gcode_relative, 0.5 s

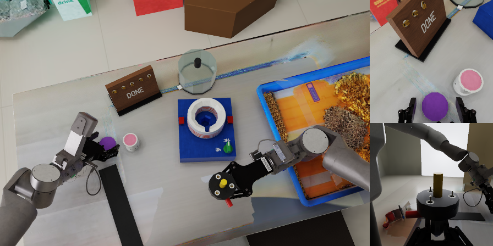R 272 -97 165, -15 99 1, 99 15 0, 20. L 522 150 42, 46 -54 -70, -76 -65 0, 67. Camera 160 26 985, 34 -11 -93, -31 -95 0

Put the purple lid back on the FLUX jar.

T1 G91 G1 X0.0 Y0.0 Z0.0 A0.0 B0.0 C0.0 S0.0
T2 G91 G1 X0.9 Y0.8 Z-12.6 A0.2 B0.5 C0.5 S67.9
